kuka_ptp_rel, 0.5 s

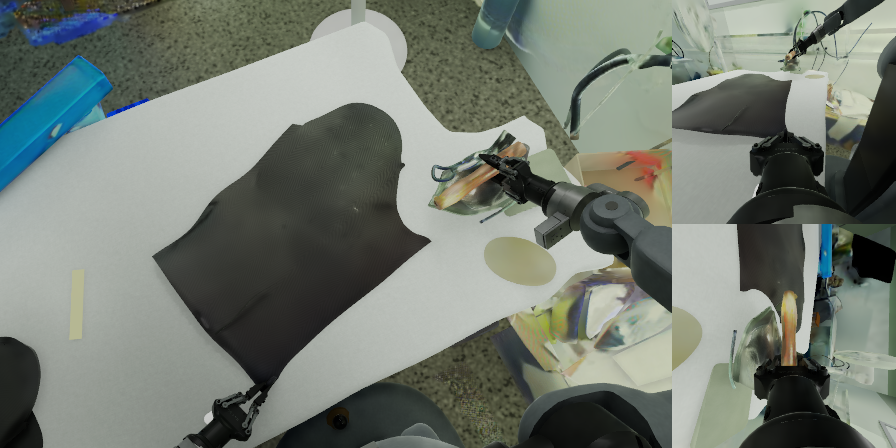R joints -123 19 54 99 -25 10 -2, 440 -494 117, 81 18 -55, 54 12 83, 32. L joints 16 -22 94 -106 -39 -24 -4, 256 89 10, 30 -82 -49, -94 -35 0, 9. Camera 159 -12 1159, 28 -14 -95, -45 -89 0

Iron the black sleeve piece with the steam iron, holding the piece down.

R: PTP_REL {A1 9.41, A2 -6.21, A3 -13.35, A4 4.02, A5 4.80, A6 -9.02, A7 1.60}
R: GRIP(19.1)
L: PTP_REL {A1 0.04, A2 0.04, A3 0.03, A4 -0.04, A5 0.07, A6 -0.01, A7 -0.06}
L: GRIP(0.0)
